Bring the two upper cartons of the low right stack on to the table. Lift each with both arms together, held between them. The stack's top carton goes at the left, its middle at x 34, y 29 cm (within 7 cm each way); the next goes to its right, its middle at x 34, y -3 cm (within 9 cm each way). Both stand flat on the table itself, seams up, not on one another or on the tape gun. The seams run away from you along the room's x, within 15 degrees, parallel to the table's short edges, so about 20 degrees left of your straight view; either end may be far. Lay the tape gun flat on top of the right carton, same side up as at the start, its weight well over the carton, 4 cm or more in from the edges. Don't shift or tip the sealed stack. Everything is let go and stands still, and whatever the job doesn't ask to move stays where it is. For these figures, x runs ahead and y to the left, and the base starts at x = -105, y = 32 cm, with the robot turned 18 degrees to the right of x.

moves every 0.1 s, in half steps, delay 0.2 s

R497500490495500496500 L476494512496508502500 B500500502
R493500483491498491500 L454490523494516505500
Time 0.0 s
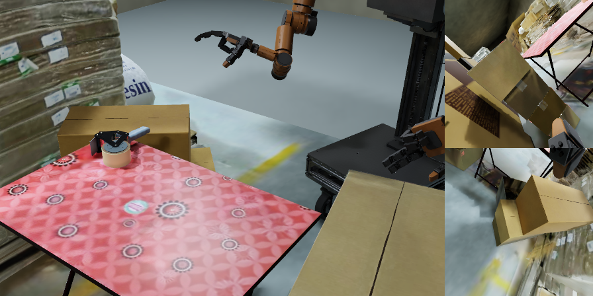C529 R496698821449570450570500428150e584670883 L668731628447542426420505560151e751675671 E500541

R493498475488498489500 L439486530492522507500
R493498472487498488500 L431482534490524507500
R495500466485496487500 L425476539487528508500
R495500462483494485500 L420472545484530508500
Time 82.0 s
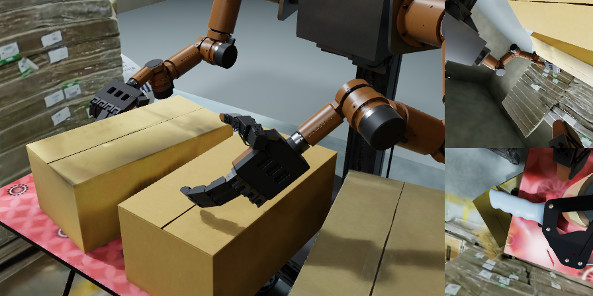C529 R409714656502600508590494543129e485666758 L501637507452482586475597507151e627633501 E500541

R503540497
R503524497
R500512497500502500477
R495502496500502500477
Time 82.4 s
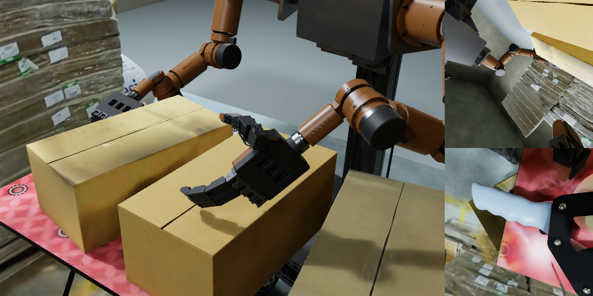C529 R410723656503600507590494543129e491668750 L501637506452482586475597507151e627633501 E500541

R495500496500500500479
R494500498500500500479
R496498499500500500480
R498498499500500500481
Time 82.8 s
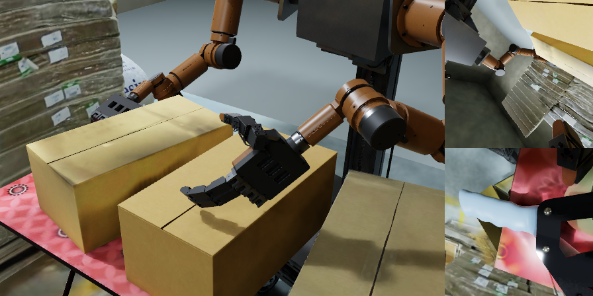C529 R409725656504600507591494542086e491668748 L501637506452482586475597507151e627633501 E500541

R500500500500500500494
hold
hold
hold
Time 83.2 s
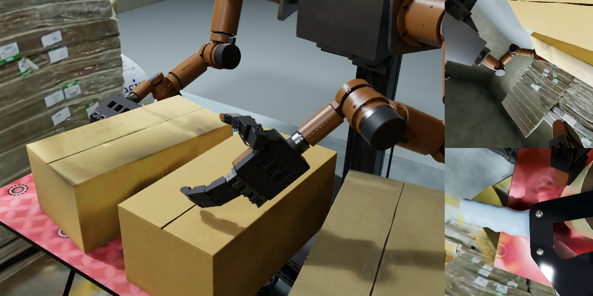C529 R409725655504600507591494542066e491668748 L501637506452482586475597507151e627633501 E500541

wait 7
R500490500
R500478500
R499458502
R499442502
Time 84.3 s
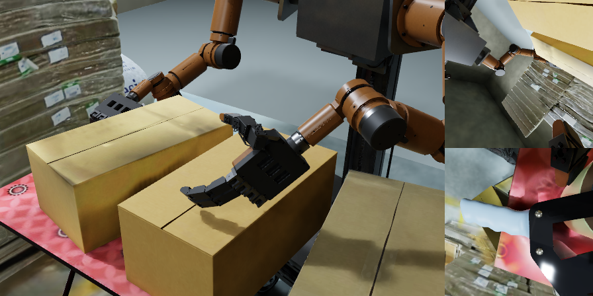C529 R409724655504600507591493542066e491668748 L501637506452482586475597507151e627633501 E500541

R499428502
R499416502
R497406503
R498400506
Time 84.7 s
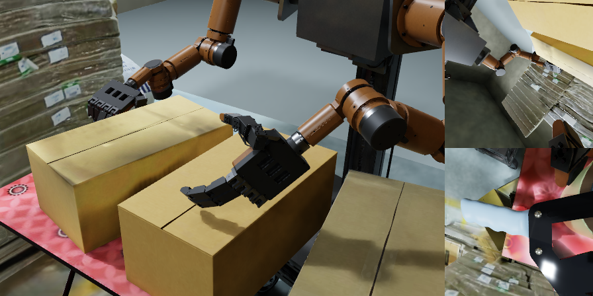C529 R409711655505600506591493541066e484665758 L501638506452482586475597507151e627633501 E500541

R498400509505496507500
R499400507505496504500
R499398504
R499398502
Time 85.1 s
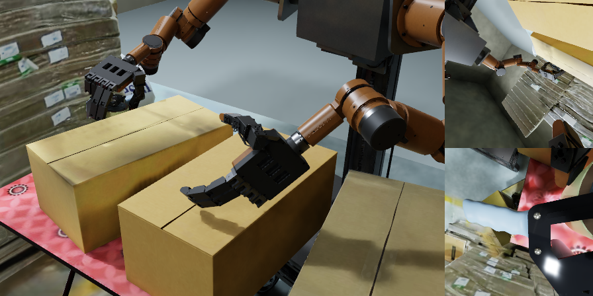C529 R409689655504600506591493541066e453641777 L501637506452482586475597507151e627633501 E500541

R504406493
R507414485
R519430467499496502500
R529446449
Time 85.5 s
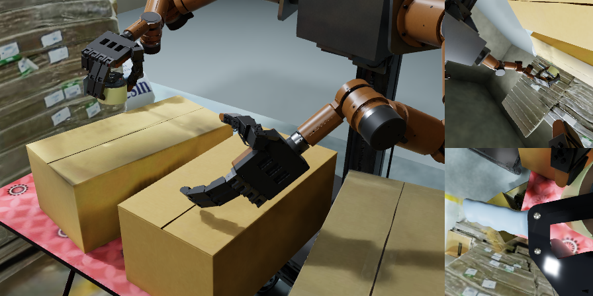C529 R409665655504600507591493542066e439619778 L501637506452482586475597507151e627633501 E500541

R541470430500496500500
R550486417
R554494407498494499500
R559500401498492499500
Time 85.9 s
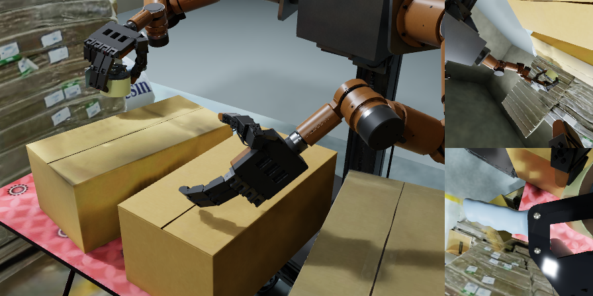C529 R416656643503600508590494543066e435616768 L500637507453482586475597507151e627633501 E500541

R560504400
R560504400498494499500
R558502406498492499500
R553502412
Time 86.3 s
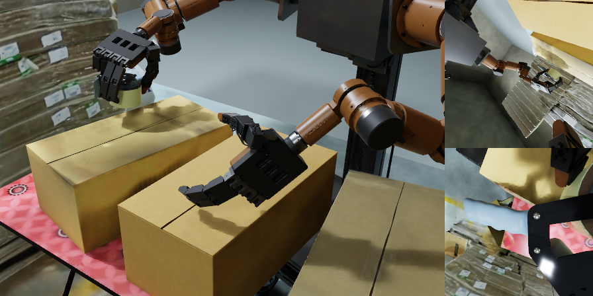C529 R428657622504600507588493547066e436622746 L500637507453482586475597507151e626633501 E500541

R547502422499496502500
R541502433
R528502453500498500500
R518500471
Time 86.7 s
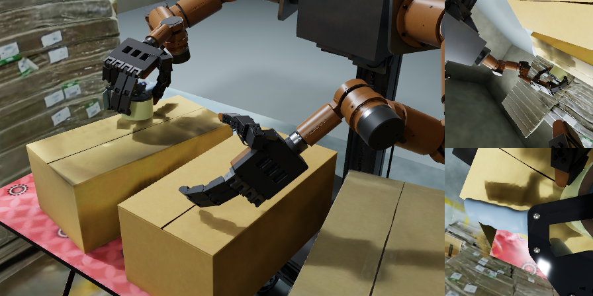C529 R439658604503600507586494550066e441625728 L500637507453482586475597507151e627633501 E500541

R509500486e514514489
R503498497e510514498
hold
hold
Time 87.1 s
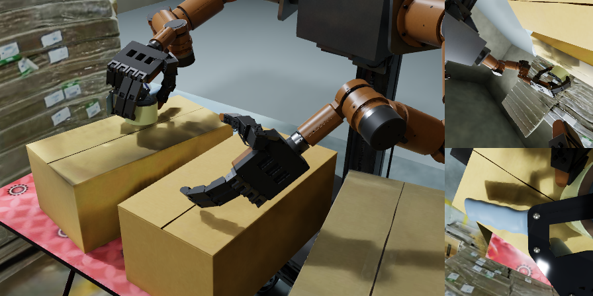C529 R442658598503600507586494551066e445626721 L501637506452482586475597507151e627633501 E500541

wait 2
R500506500
R500514500
R500524500
R500528500501498498500
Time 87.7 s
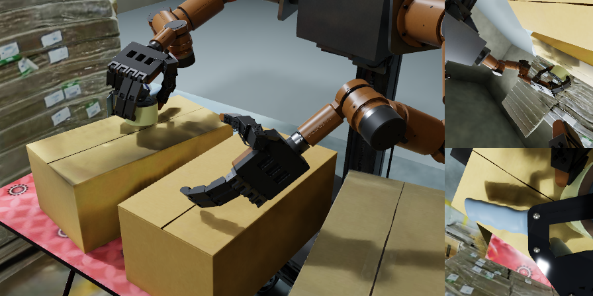C529 R442659598503600507586494551066e445627722 L501637506452482586475597507151e627633501 E500541

R502528501
R500526500e517528504
R500520500e519526502
R503514500
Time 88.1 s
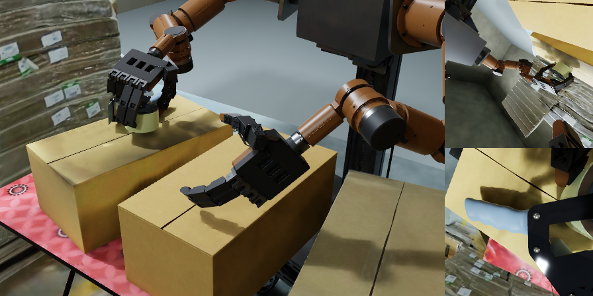C529 R442665597503600507585494552066e446629722 L501637506452482586475597507151e627633501 E500541

R500508500
R500506500
hold
hold
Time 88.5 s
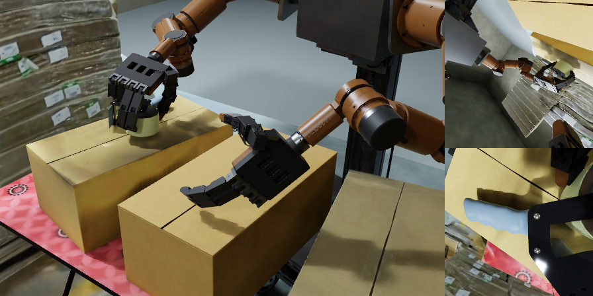C529 R442667597504600507585493552066e449633723 L501637506452482586475597507151e627633501 E500541

hold
hold
R500500500500500500522
R500500500500500500522
R500500500500500500505
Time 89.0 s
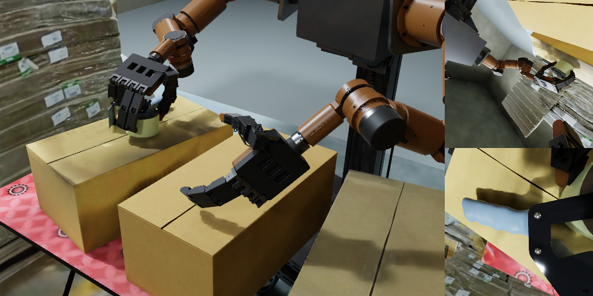C529 R442667597504600507585493552073e449633723 L501637506452482586475597507151e627633501 E500541

hold
hold
hold
hold
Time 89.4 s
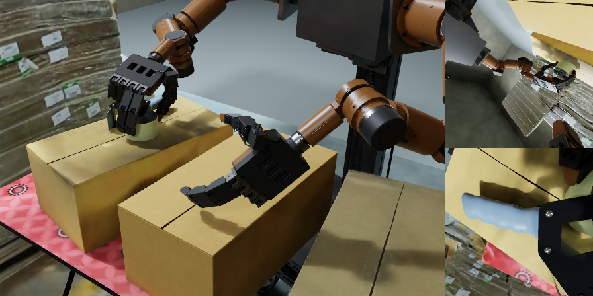C529 R442668597504600507585493552086e449633723 L501637506452482586475597507151e627633501 E500541

R502498501500500500522
R503498503500500500522
R505500504499500502527
R505498507499502502521
R505496504500502500505
R503492500
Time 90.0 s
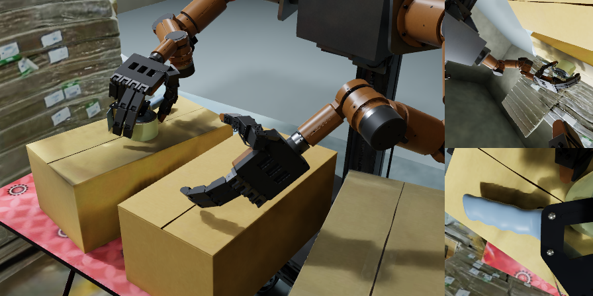C529 R443667598503600507586494551124e449633723 L501637506452482586475597507151e627633501 E500541

R500472500
R500452500
R500436500
R500428500e491480485
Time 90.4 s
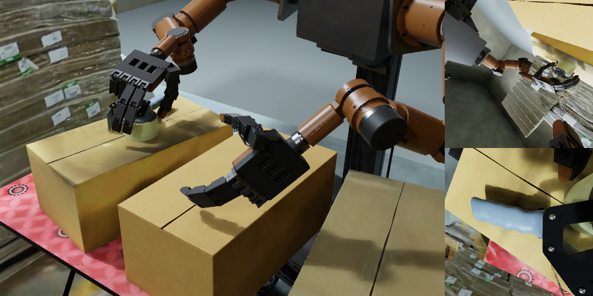C529 R443663598503600507586494551126e448632723 L501637506452482586475597507151e627633501 E500541

R495428506e492482491
R491430514
R467448540
R449464562
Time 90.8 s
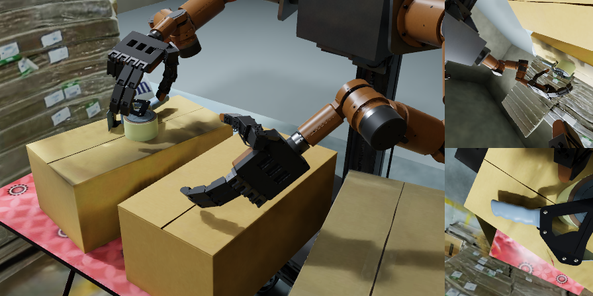C529 R443649600503600507586494551126e445627722 L501637506452482586475597507151e627633501 E500541

R435484576e474504577
R429496584e478508590
R433502582
R435500579
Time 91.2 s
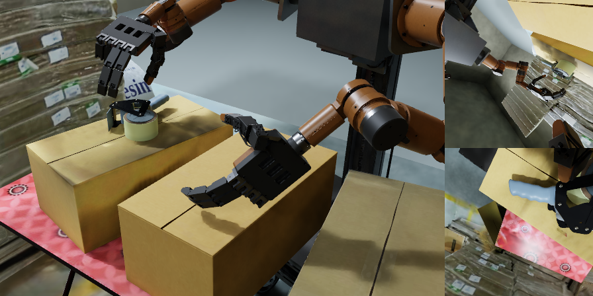C529 R431642613503600507585494552126e439625734 L501637506452482586475597506151e628633501 E500541

R453500557
R468502539
R485500519
R496500505
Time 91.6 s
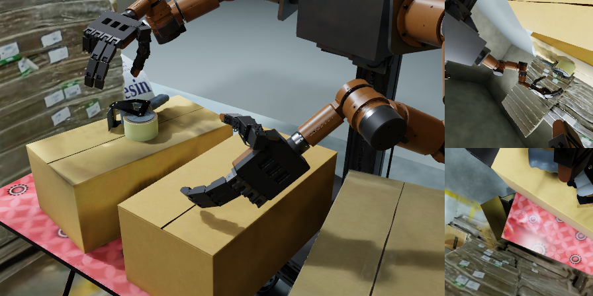C529 R419642628503600506586494551126e435623750 L501637506452482586475597507151e627633501 E500541

hold
hold
hold
hold
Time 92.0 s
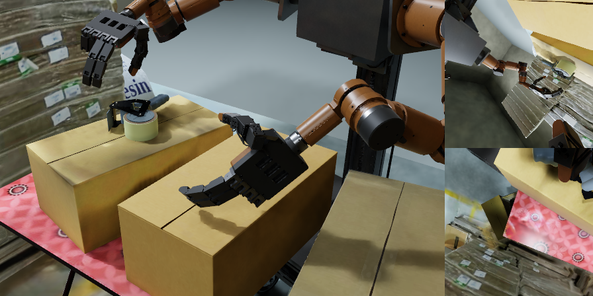C529 R418642630503600507586494551126e435622753 L500637507453482586475597507151e627633501 E500541

hold
hold
hold
hold
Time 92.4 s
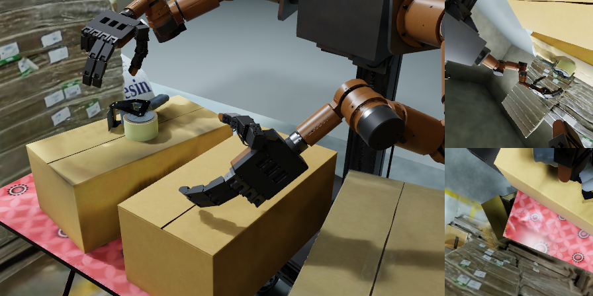C529 R418642630503600507586494551126e435622753 L500637507453482586475597507151e627633501 E500541

hold
hold
hold
hold
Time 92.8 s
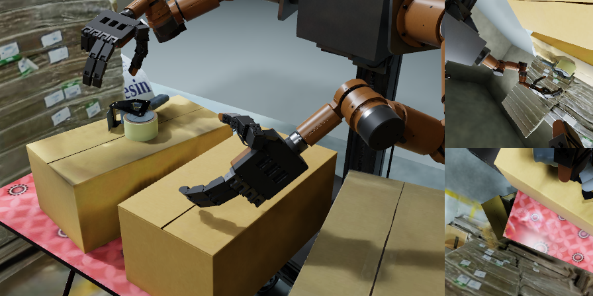C529 R418642630503600507586494551126e435622753 L500637507453482586475597507151e627633501 E500541

hold
hold
hold
hold
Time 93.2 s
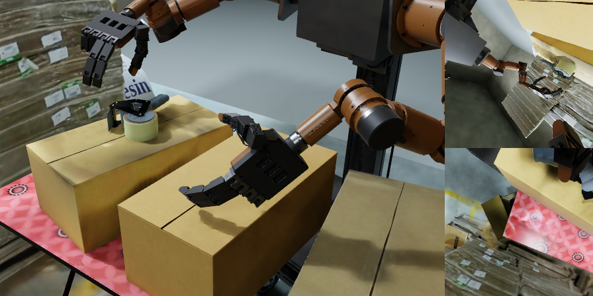C529 R418642630503600507586494551126e435622753 L500637507453482586475597507151e627633501 E500541

done
